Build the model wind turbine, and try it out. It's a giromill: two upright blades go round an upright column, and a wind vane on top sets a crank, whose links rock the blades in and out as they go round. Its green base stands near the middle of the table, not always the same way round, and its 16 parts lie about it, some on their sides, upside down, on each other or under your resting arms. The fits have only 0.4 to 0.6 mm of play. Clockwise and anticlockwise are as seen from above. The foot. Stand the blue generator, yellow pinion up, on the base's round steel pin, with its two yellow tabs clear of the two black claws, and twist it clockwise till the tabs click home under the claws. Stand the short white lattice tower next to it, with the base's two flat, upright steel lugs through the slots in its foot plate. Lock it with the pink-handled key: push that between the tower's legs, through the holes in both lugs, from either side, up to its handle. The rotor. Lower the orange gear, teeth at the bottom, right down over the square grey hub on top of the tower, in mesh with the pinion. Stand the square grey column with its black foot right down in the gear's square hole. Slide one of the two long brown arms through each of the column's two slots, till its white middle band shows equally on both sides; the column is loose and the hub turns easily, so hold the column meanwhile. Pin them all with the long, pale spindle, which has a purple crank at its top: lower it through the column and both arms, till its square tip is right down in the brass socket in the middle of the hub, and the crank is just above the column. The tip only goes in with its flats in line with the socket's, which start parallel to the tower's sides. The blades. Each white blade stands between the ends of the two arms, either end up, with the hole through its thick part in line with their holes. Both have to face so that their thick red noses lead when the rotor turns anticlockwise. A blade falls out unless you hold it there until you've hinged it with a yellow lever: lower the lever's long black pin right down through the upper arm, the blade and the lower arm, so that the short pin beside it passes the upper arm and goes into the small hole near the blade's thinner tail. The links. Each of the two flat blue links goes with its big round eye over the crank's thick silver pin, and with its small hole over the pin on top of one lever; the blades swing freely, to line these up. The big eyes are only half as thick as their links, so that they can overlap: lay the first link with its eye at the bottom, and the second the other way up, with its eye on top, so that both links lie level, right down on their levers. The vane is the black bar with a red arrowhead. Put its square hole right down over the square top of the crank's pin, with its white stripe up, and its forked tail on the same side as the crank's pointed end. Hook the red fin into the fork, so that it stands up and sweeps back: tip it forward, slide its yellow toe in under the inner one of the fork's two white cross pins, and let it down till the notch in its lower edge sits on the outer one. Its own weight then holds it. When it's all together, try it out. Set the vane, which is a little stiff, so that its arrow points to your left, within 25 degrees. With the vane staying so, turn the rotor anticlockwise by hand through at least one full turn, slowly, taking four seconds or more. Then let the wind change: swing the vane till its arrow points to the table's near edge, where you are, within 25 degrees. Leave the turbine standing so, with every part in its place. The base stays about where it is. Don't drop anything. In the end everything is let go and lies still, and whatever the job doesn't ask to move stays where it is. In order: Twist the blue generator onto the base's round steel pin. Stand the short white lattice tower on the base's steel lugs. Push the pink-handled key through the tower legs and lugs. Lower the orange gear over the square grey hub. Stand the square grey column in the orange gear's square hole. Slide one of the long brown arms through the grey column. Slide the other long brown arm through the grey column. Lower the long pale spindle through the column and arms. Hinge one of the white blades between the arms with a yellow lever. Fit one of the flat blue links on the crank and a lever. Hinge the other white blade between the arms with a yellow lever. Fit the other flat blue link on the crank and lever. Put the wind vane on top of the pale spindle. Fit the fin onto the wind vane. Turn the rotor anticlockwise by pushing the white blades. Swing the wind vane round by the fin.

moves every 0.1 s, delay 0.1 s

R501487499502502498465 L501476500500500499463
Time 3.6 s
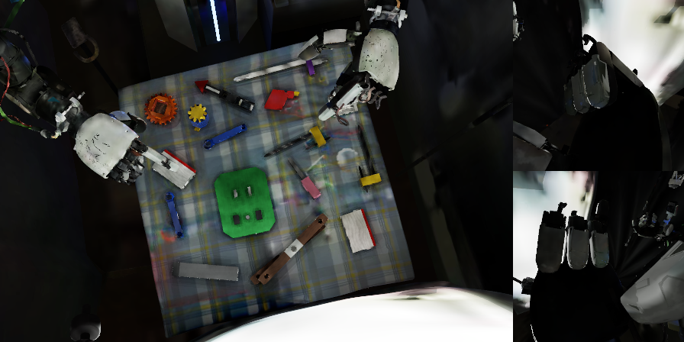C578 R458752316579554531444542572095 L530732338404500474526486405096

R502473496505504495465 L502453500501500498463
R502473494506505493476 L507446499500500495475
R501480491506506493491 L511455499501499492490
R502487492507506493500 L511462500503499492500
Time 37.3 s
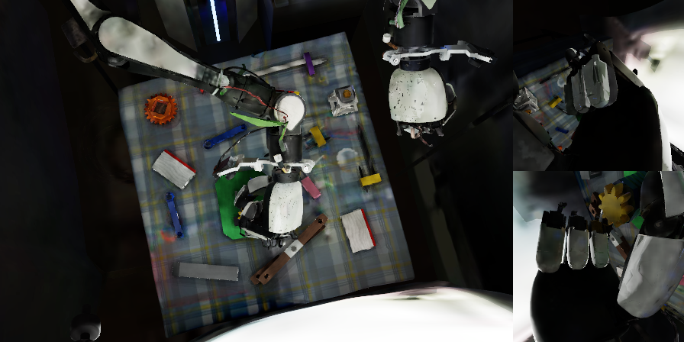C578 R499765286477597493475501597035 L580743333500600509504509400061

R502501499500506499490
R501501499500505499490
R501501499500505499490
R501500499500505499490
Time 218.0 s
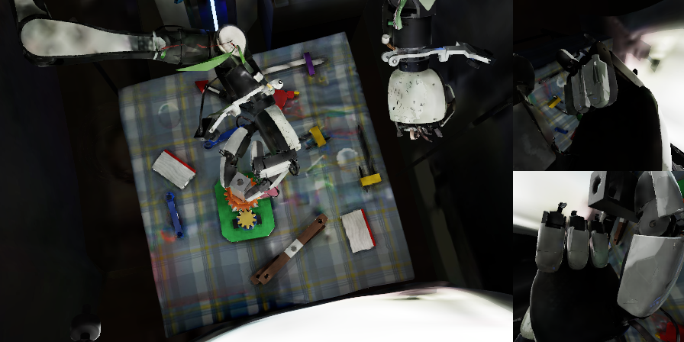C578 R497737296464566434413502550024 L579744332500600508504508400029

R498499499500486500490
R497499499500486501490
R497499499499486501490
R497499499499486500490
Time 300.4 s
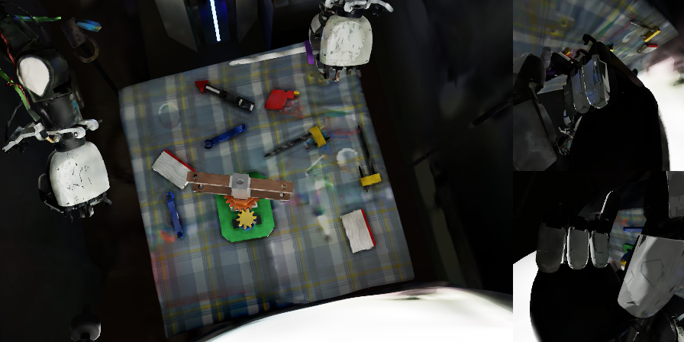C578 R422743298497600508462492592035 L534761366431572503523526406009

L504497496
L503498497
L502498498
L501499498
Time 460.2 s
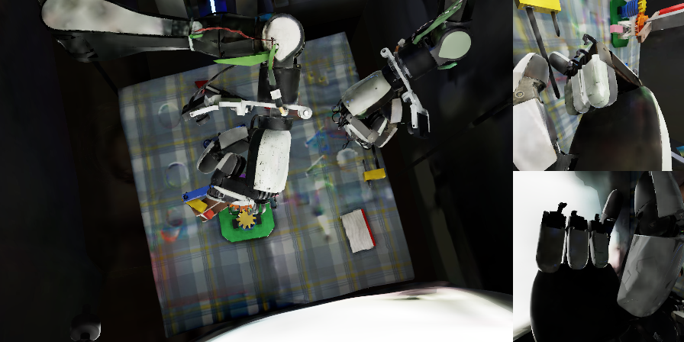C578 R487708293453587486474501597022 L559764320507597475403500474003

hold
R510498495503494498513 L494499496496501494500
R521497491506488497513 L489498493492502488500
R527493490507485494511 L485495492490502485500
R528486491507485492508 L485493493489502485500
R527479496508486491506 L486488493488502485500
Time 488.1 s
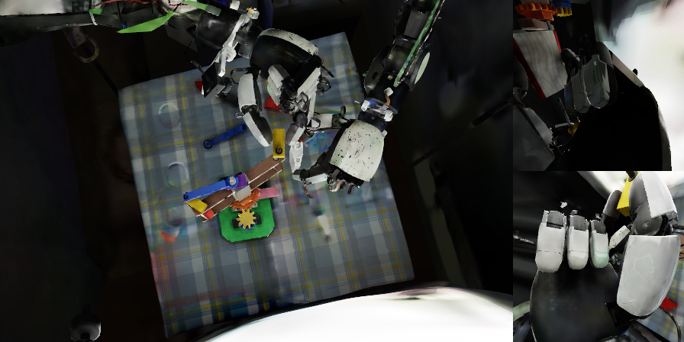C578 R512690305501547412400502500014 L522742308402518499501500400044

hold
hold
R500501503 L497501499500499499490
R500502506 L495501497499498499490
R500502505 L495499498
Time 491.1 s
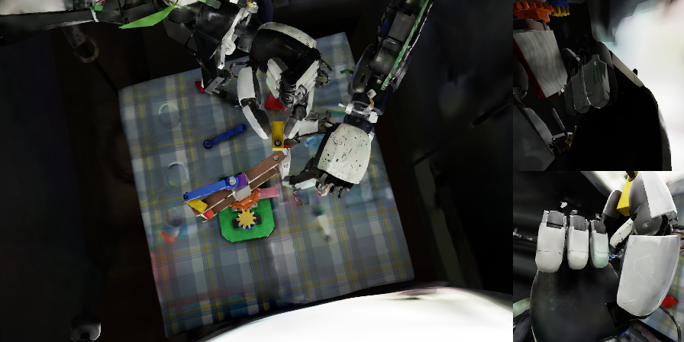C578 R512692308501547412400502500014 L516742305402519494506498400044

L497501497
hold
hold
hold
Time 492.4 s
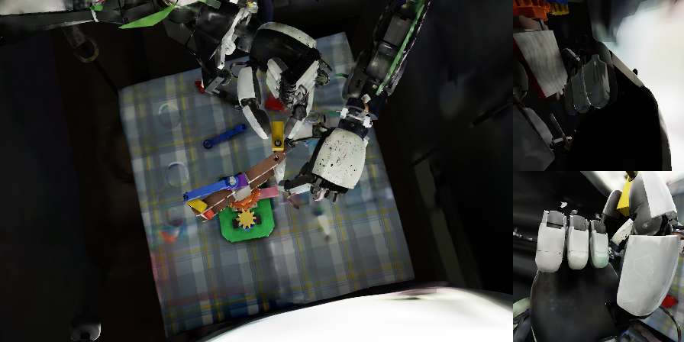C578 R512692308501547412400502500014 L515742303402520494506498400044

L497500498
L497500497
L497500497
L497500498
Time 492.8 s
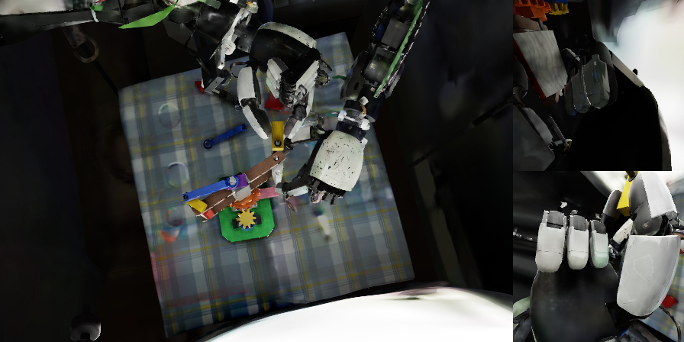C578 R512692308501547412400502500014 L514742302402519494506498400044

L498500500
hold
hold
R500503496
R500506493 L499500500
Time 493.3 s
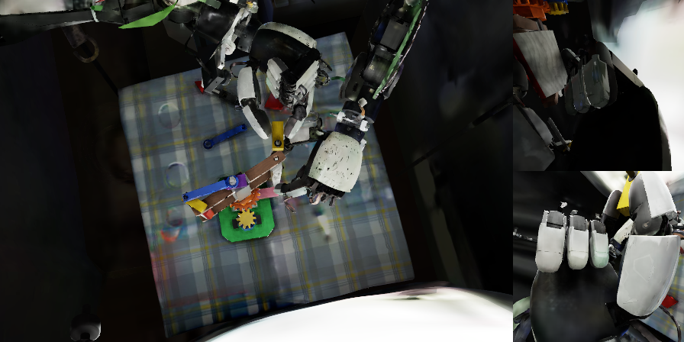C578 R512692308501547412400502500014 L514742302402519494506498400044

R500505493
R500504494499500500490
R500504494 L499500500
R500504494 L498500499
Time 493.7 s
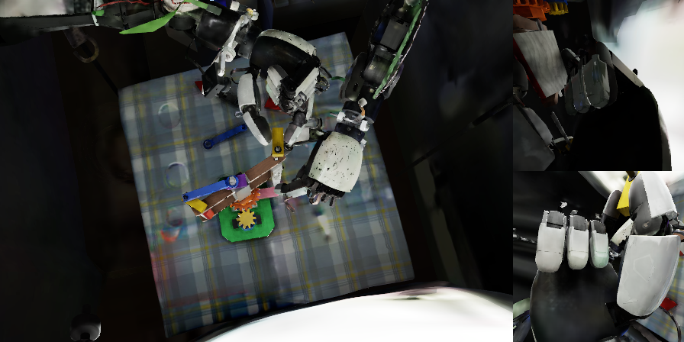C578 R512694306501547412400502500014 L514742302402519494506498400044

R500505496
R500504498
R500505499
R501505499
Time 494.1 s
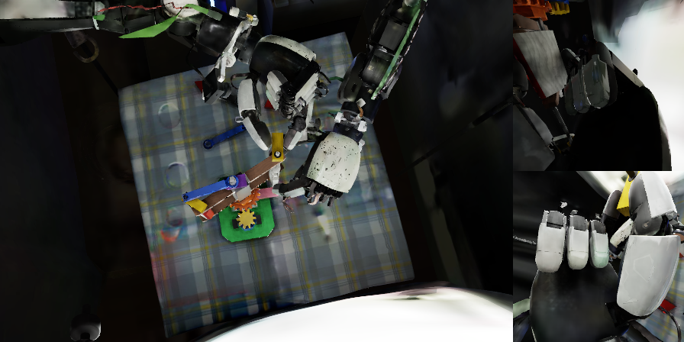C578 R512695305501547412400502500014 L513743302402519494506498400044

R500503499
R500501500
hold
hold
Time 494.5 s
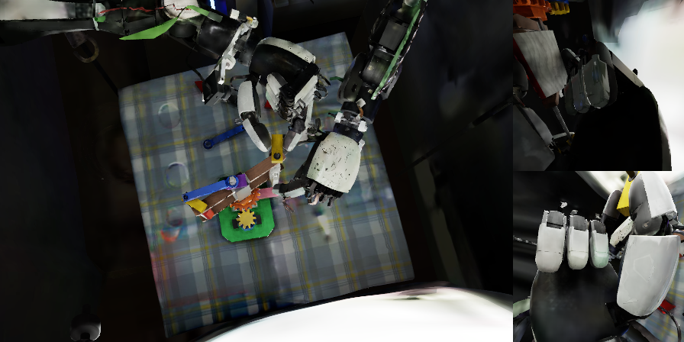C578 R512696305501547412400502500014 L513743302402519494506498400044

R501503500
R500506500
R500506500
R500504499
R500504499
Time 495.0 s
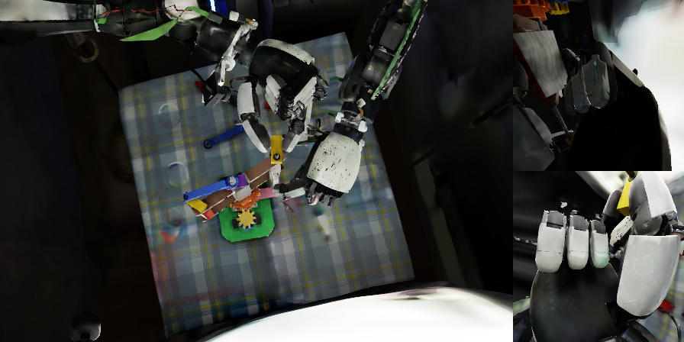C578 R512698305501547412400502500014 L513743302402519494506498400044

R500505499
R501505500
R500504500
R500505500
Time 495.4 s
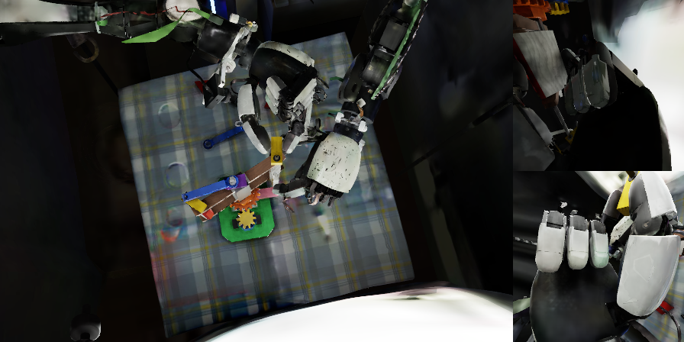C578 R512700305501547412400502500014 L513743302402519494506498400044

R500505500
R500504500
R500503500
R500504499499500501490
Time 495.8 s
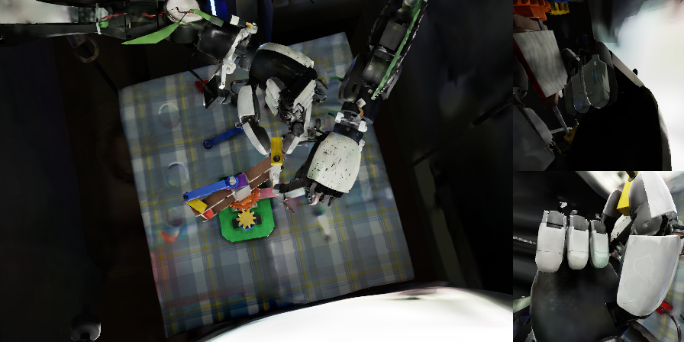C578 R512701305501547412400502500014 L513743302402519494506498400044

R500505499
R500504500
R500503499
R500502499
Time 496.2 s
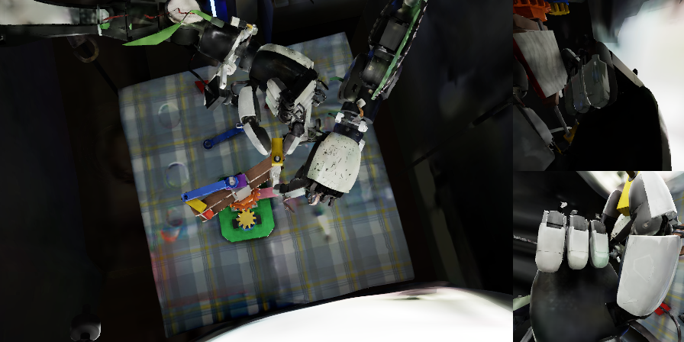C578 R512702305501545411400501499014 L513743302402520494506498400044

hold
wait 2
R499502500
R499502500
R499502500
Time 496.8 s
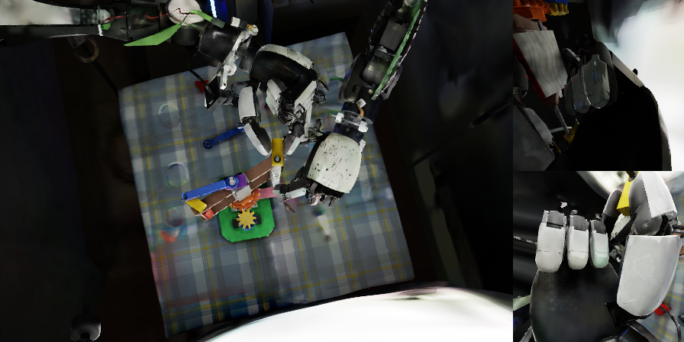C578 R512702305501545411400501499014 L513743302402520494506498400044

hold
R499502500
R499504500
R499506501
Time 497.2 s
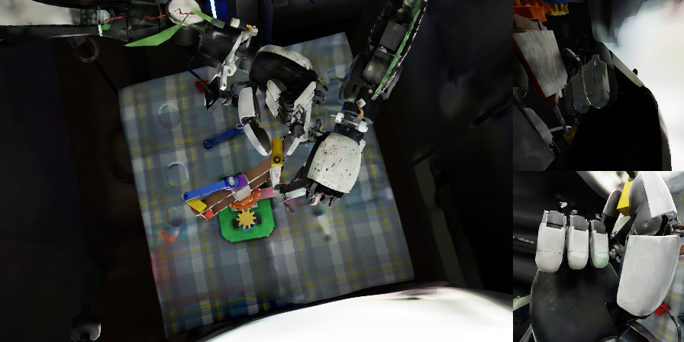C578 R512703305501546411400501499014 L513743302402520494506498400044

R500507500
R500507500
R500507500
R500505500
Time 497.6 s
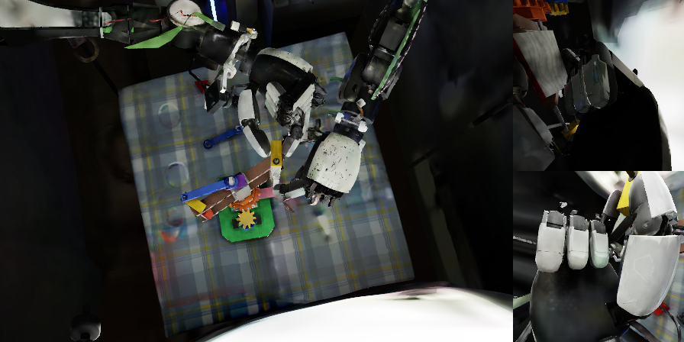C578 R512706305501546411400501500014 L513743302402520494506498400044

R500502500
hold
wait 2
R499502500
R500504500
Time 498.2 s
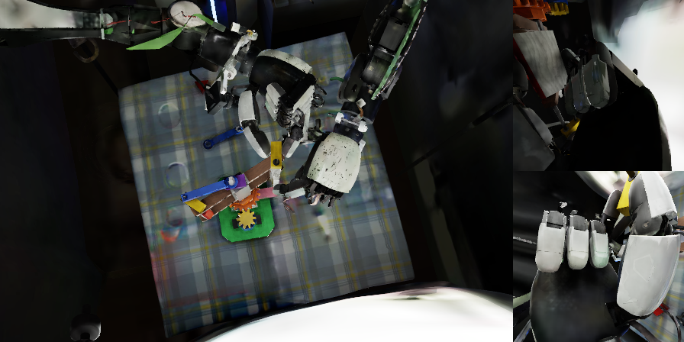C578 R512707305501546411400501500014 L513743302402520494506498400044

R500506500 L500500500500500500506
R500507500
R500507500 L500500500500500500508
R500506500
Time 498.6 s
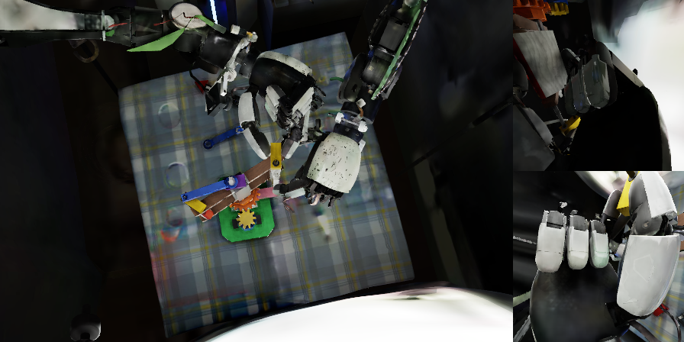C578 R512709305501546411400501500014 L513743302402520494506498400044

R500506500 L500500500500500500509
R500506500
R500506500
R500506500
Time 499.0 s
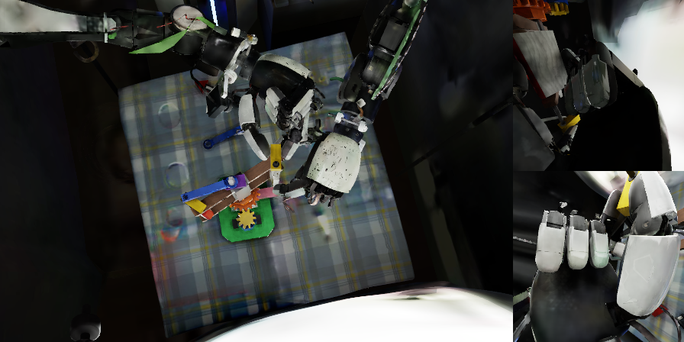C578 R512711305501546411400501500014 L513743302402520494506498400044

R500507500
R499507500
R500504500
hold
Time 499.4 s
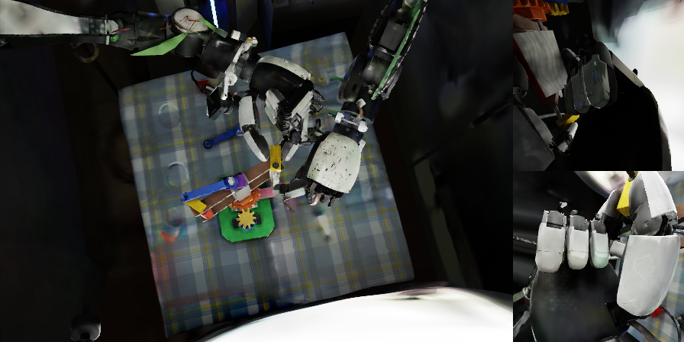C578 R512713305501546411400502500014 L513743302402520494506498400044

hold
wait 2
L500499500500500500514
L500499500500500500511
L500499499500500500505
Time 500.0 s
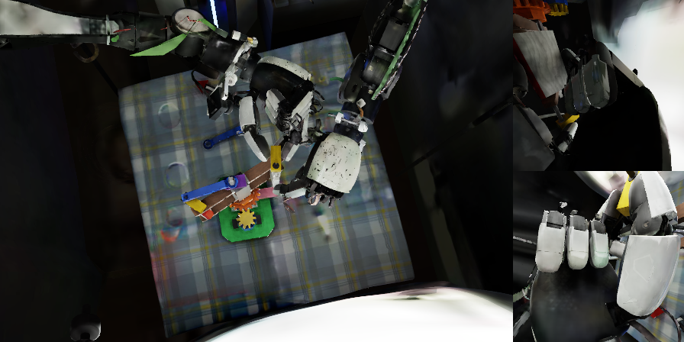C578 R512714305501546411400501500014 L513742302402520494506498400045

hold
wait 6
L505501501500500500513
L510501501500500500513
R500504500 L518503501500500499511
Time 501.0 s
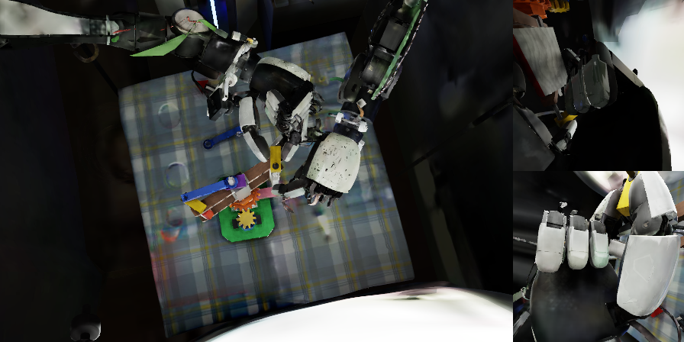C578 R512714305501546411400501500014 L513742302402517495505499400051

R500507500 L524504501500499499508
R499506500 L521504500499499497506
R499506499 L518503500499499498505
R499505499 L514502501500500499505
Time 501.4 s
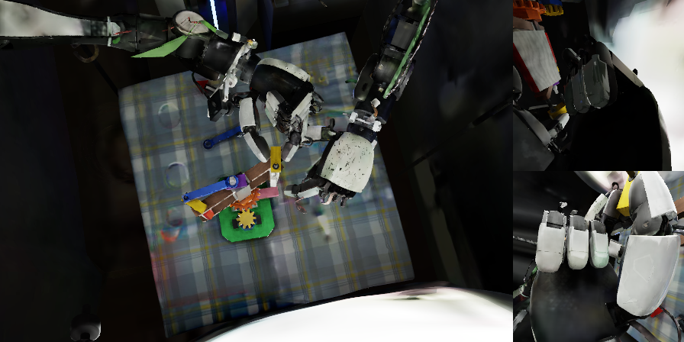C578 R512716305501546411400501499014 L519742302402518494506498400054

R499505499 L514504501500500498505
R499504499 L514503500
R499503499 L513502501
R499502499 L509502501
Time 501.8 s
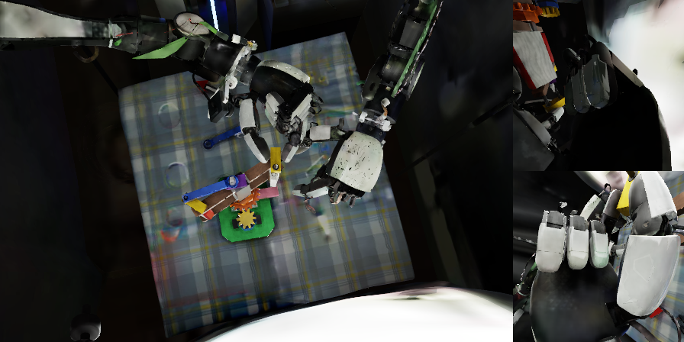C578 R512717305501546411400501499014 L523742302402518494506498400055

R499504499 L506502500
R499506499 L503502500
R499507499 L502502501
R499505499 L502502501
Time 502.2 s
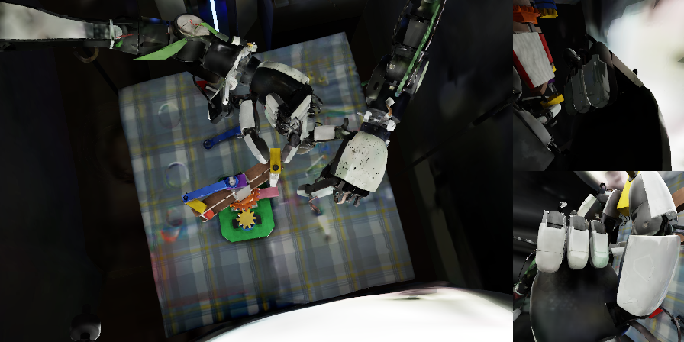C578 R512719305501546411400501499014 L524742302402518494506498400055

R500502499 L502502501
hold
hold
hold
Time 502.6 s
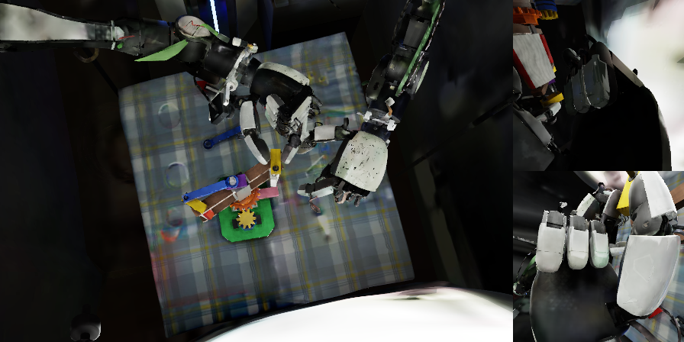C578 R512720305501546411400501499014 L524743302402519494506498400055

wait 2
R499500499500502500491
R499501499500505500491
R500501500501506499491
R500502500501506499491
R501502501500506500491
